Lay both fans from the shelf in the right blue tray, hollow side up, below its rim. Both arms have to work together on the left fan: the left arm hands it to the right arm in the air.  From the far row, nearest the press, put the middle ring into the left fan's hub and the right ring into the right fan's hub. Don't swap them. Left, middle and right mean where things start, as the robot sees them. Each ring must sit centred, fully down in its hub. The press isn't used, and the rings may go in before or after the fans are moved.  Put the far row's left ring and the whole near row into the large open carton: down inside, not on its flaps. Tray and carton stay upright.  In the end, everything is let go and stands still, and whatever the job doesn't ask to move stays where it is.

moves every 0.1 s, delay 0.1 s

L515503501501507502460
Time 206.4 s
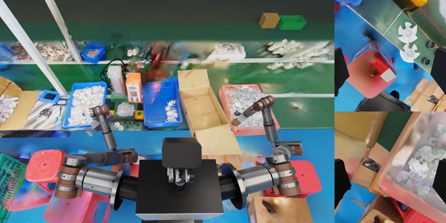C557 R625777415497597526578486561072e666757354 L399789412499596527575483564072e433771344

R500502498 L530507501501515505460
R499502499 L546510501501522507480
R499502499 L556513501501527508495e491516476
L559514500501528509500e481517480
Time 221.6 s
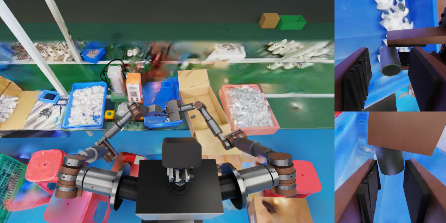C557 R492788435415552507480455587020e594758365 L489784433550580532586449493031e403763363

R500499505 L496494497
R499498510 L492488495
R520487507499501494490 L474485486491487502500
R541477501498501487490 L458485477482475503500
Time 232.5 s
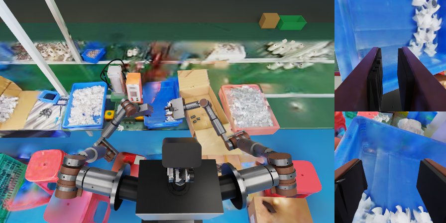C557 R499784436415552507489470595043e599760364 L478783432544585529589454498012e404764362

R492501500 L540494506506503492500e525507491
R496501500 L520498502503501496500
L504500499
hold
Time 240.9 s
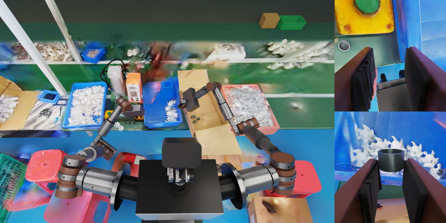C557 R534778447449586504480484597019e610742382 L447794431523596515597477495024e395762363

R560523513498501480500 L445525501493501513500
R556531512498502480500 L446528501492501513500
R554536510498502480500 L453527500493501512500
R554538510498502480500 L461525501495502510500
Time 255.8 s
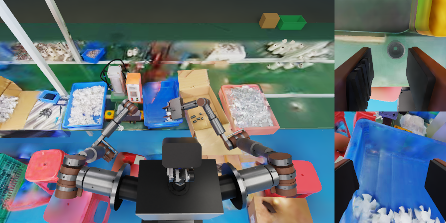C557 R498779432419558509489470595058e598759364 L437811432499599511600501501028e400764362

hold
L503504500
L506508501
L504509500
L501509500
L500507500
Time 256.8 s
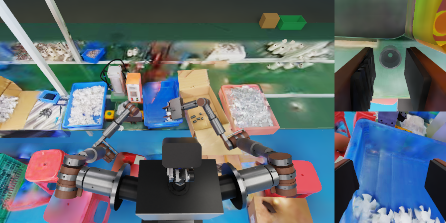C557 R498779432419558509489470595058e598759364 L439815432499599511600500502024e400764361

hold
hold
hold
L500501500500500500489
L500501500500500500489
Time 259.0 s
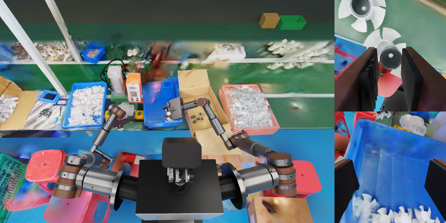C557 R498779432419558509489470595058e598759364 L415810420496599510593500536019e391772349

L496504501
L498502501
hold
hold
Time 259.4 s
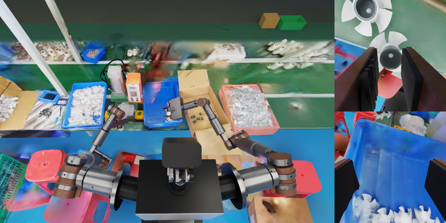C557 R498779432419558509489470595058e598759364 L414812420496599510593500536019e391772348

hold
L500501500
hold
L500503499
L500505500
L500503500
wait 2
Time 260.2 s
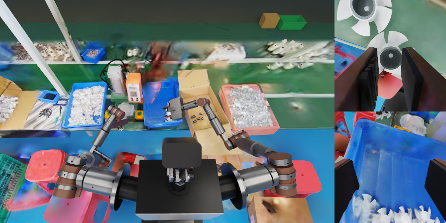C557 R498779432419558509489470595058e598759364 L414813420496599510593500536019e391772348

hold
L500500500500500500514
L500500500500500500509
hold
hold
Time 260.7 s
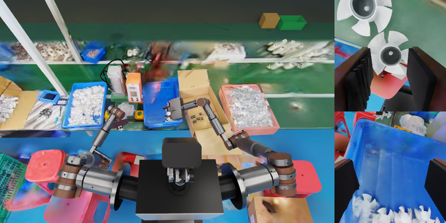C557 R498779432419558509489470595058e598759364 L414813420496599510593500536028e390772348

L498492504500500500524
L495484507500500500524
L490486516499500500506
L487491524
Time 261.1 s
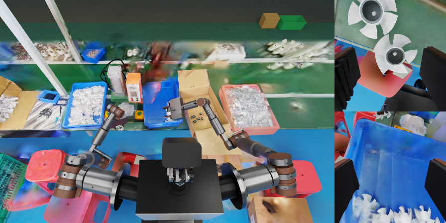C557 R498779432419558509489470595058e598759364 L412810423496600508593501536052e390770350

L488499516
L490505506
L492506503
L493507502
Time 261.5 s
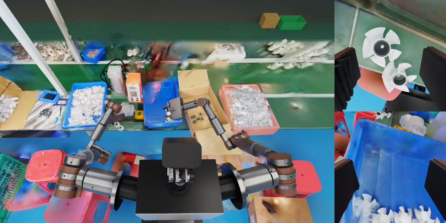C557 R498779432419558509489470595058e598759364 L407809428496600509593500536052e388767354

L497503501
hold
hold
hold
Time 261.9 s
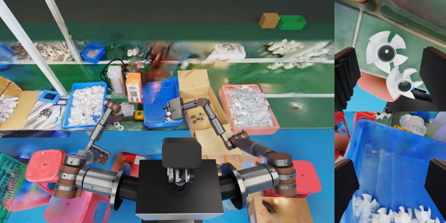C557 R498779432419558509489470595058e598759364 L406810428496600509593501536052e387767354

L498505500
L496510500
L497511500
L499511501
L499509501
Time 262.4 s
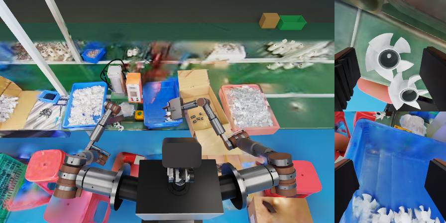C557 R498779432419558509489470595058e598759364 L406815429496600509593500536052e387768353

L499506500
L500503500500500500494
L500501500500500499494
hold
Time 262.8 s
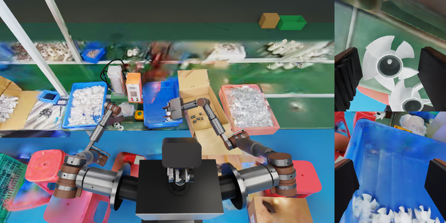C557 R498779432419558509489470595058e598759364 L405816429497600509593500536047e386768352

hold
hold
hold
L500500500500500500489
L500500500500501500489
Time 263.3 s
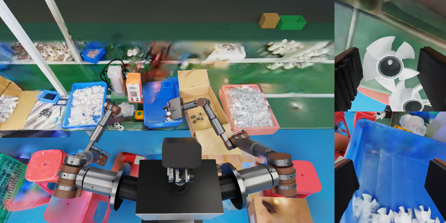C557 R498779432419558509489470595058e598759364 L405817429497600509593500536041e386768352

L504485498500501500495
L508470495500501499495
L526461494503504494495
L540458492505506490505
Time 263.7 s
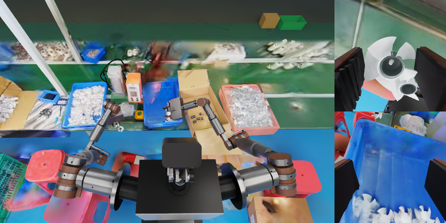C557 R498779432419558509489470595058e598759364 L409807426500600509594497533041e389768353

L549462493506507489500
L552466496507507489500e530504502
L556474500506507489500e535504501
L562481503506508489500
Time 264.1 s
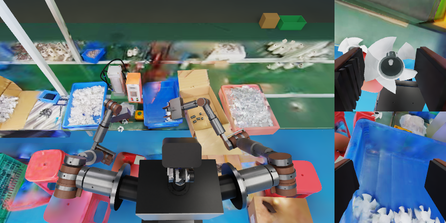C557 R498779432419558509489470595058e598759364 L432792424518597518595478522041e398769354

L561486506507507490500
L562491508507507490500
L562492508507507491500
L561492508507507491500
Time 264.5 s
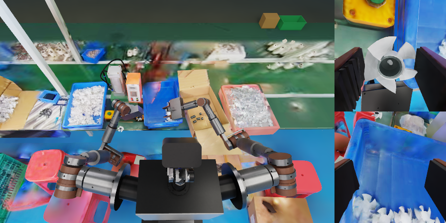C557 R498779432419558509489470595058e598759364 L459787428534590526592462509041e411769354

L561492508507507491500
L559493507507506492500
L548494506506505493500
L537495504504504494500
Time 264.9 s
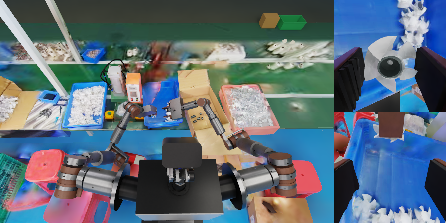C557 R498779432419558509489470595058e598759364 L484784432548582531587451496041e419769354

L519498501502502497500e499498503
L504500500e493499504
hold
hold
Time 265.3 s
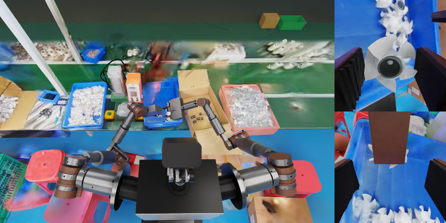C557 R498779432419558509489470595058e598759364 L489784433551580532586449493041e420769354

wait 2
R492506499498502500500
R483512497495504500500
R483511498497502500500
R485508500
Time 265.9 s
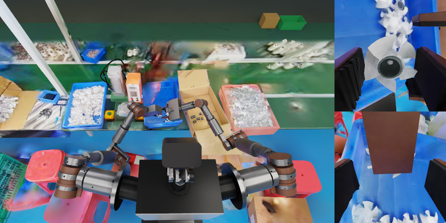C557 R492783432420559510492474596058e595759364 L489784433551580532586449493041e420769354

R490506500500500500478
R494503500500500500478
R498501500500500500492
R499500499500500500494
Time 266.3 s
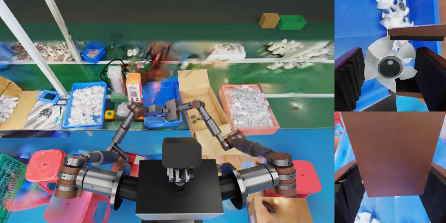C557 R490785433420559510493473596041e592758363 L488784433550580532586449493041e420769354

R500500500500500500495
R500500500500500500495
R500500500500500500505
L500500499500500500514
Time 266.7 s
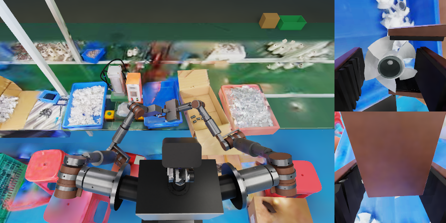C557 R490785433420559510493473596041e592758363 L488784433550580532586449493041e420769354

R500500500 L500500500500500500509
hold
Le487498506
L491488495e482497509
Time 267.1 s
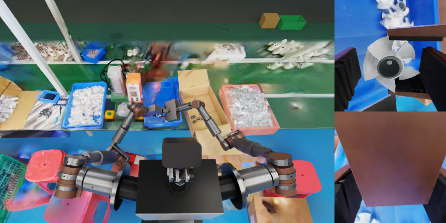C557 R490785433420559510493473596041e592758363 L489784433551580532585448494050e419768355

R500500500 L482477490
L467490491499499505500
L452507491498499510500
R496506506496507499500 L448517492498499511500
